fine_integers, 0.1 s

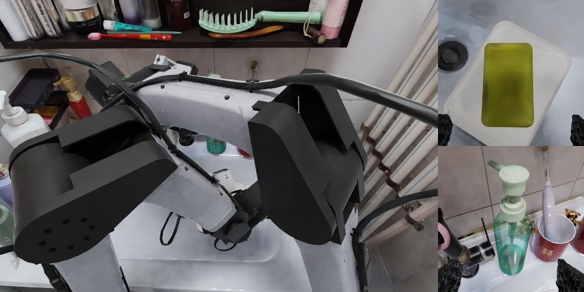R 379 84 238, 84 -35 -42, -40 -91 -3, 72. L 265 9 5, 66 15 -73, 33 -94 11, 90. Camera -73 -10 568, 70 6 -71, 5 -100 -3
37895,8391,23775,24321,-5395,15713,7203,26538,880,546,-28542,-5605,-11396,8969

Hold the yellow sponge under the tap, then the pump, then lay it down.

39527,7527,23269,23251,-5734,16289,7164,26550,895,560,-28528,-5607,-11410,8902
